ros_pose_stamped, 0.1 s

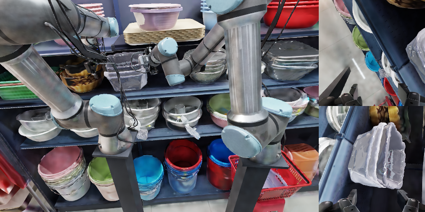R 399 210 230, 74 47 -49, 40 28 87, 72. L 315 462 207, 14 -4 -99, 94 -32 14, 72. Camera -559 -4 559, 83 14 -53, 13 -99 -6
right_pose: {position: {x: 0.3995, y: 0.2105, z: 0.2298}, orientation: {x: 0.406, y: 0.760, z: 0.442, w: 0.248}}
right_gripper: {position: 0.0718}
left_pose: {position: {x: 0.3151, y: 0.4619, z: 0.2068}, orientation: {x: 0.812, y: 0.579, z: 0.046, w: 0.055}}
left_gripper: {position: 0.0718}

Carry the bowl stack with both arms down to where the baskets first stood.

right_pose: {position: {x: 0.3475, y: 0.1766, z: 0.3211}, orientation: {x: 0.446, y: 0.747, z: 0.413, w: 0.269}}
right_gripper: {position: 0.0721}
left_pose: {position: {x: 0.3085, y: 0.4171, z: 0.3028}, orientation: {x: 0.858, y: 0.467, z: 0.127, w: 0.170}}
left_gripper: {position: 0.0719}
